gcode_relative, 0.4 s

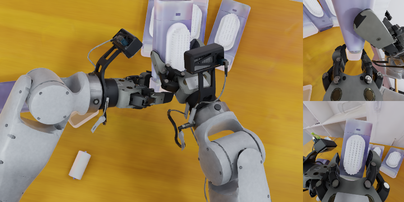R 515 29 218, 78 60 -15, 55 -78 -30, 83. L 439 32 159, 34 -82 -47, -45 -58 68, 40. Camera 215 5 996, 23 5 -97, 22 -98 0

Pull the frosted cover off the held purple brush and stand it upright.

T1 G91 G1 X-0.8 Y-7.3 Z-0.9 A2.4 B1.4 C-1.8 S44.1
T2 G91 G1 X-26.1 Y29.2 Z4.8 A0.1 B0.1 C0.1 S0.0
